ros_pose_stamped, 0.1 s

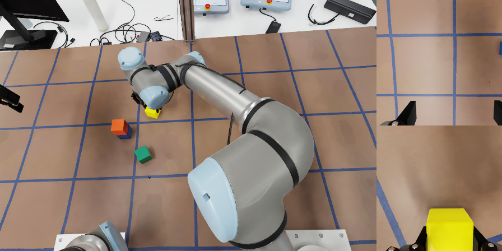R 600 169 36, 0 0 -100, -33 -94 0, 49. L 447 513 330, 0 1 -100, 1 -100 -1, 88. Camera 156 -21 808, 42 4 -91, -2 -100 -6
right_pose: {position: {x: 0.6004, y: 0.1693, z: 0.0360}, orientation: {x: -0.986, y: 0.168, z: -0.001, w: 0.001}}
right_gripper: {position: 0.0486}
left_pose: {position: {x: 0.4474, y: 0.5127, z: 0.3304}, orientation: {x: -1.000, y: -0.003, z: 0.001, w: 0.003}}
left_gripper: {position: 0.0884}

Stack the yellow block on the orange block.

right_pose: {position: {x: 0.5991, y: 0.1690, z: 0.0564}, orientation: {x: -0.986, y: 0.168, z: -0.001, w: 0.001}}
right_gripper: {position: 0.0088}
left_pose: {position: {x: 0.4473, y: 0.5125, z: 0.3304}, orientation: {x: -1.000, y: -0.003, z: 0.001, w: 0.003}}
